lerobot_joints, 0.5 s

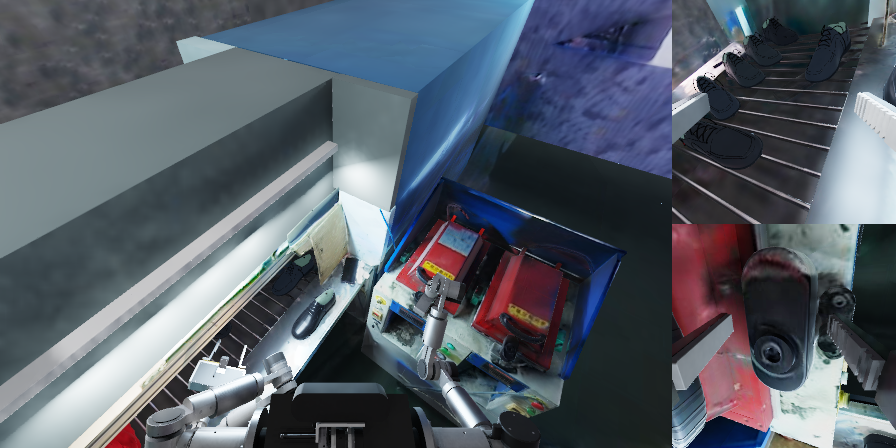R joints 145 -99 -77 -85 -31 116 108, 507 -373 190, 29 -22 -93, -70 61 -36, 62. L joints -125 -128 -38 -124 127 -110 -47, 331 401 174, 94 -1 -35, -12 -95 -29, 92. Camera -52 8 1267, 68 0 -73, 0 -100 0
{"right_j1.pos": 144.7, "right_j2.pos": -99.1, "right_j3.pos": -76.9, "right_j4.pos": -84.9, "right_j5.pos": -31.1, "right_j6.pos": 115.6, "right_j7.pos": 108.5, "right_grip.pos": 67, "left_j1.pos": -125.4, "left_j2.pos": -128.0, "left_j3.pos": -38.2, "left_j4.pos": -124.4, "left_j5.pos": 127.1, "left_j6.pos": -109.6, "left_j7.pos": -46.5, "left_grip.pos": 100}

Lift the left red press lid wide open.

{"right_j1.pos": 140.2, "right_j2.pos": -100.0, "right_j3.pos": -83.3, "right_j4.pos": -95.2, "right_j5.pos": -31.8, "right_j6.pos": 113.6, "right_j7.pos": 106.1, "right_grip.pos": 66, "left_j1.pos": -125.4, "left_j2.pos": -128.0, "left_j3.pos": -38.2, "left_j4.pos": -124.4, "left_j5.pos": 127.1, "left_j6.pos": -109.6, "left_j7.pos": -46.5, "left_grip.pos": 100}
